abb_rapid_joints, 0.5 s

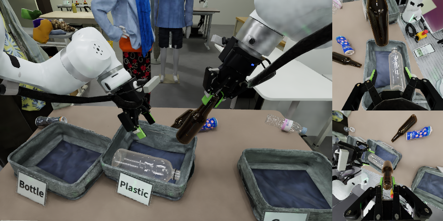R joints 20 -24 7 -127 26 115 6, 409 -125 298, 6 41 -91, 22 -90 -39, 31. L joints -10 1 -13 -121 -40 116 100, 428 55 169, -26 -55 -80, -96 26 13, 87. Camera -46 7 580, 82 -1 -57, 0 -100 2
T_ROB_R: MoveAbsJ [19.8,-23.5,7.1,-127.2,26.3,115.4,5.6], vmax, fine, tool0;
T_ROB_R: g_MoveTo 30.6;
T_ROB_L: MoveAbsJ [-9.5,0.6,-13.3,-120.7,-39.6,115.7,99.5], vmax, fine, tool0;
T_ROB_L: g_MoveTo 87.3;

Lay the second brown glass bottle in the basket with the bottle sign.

T_ROB_R: MoveAbsJ [21.8,-18.8,9.2,-125.4,29.6,121.5,6.6], vmax, fine, tool0;
T_ROB_R: g_MoveTo 0.3;
T_ROB_L: MoveAbsJ [-7.1,-3.4,-10.1,-124.7,-56.9,114.0,112.5], vmax, fine, tool0;
T_ROB_L: g_MoveTo 88.0;
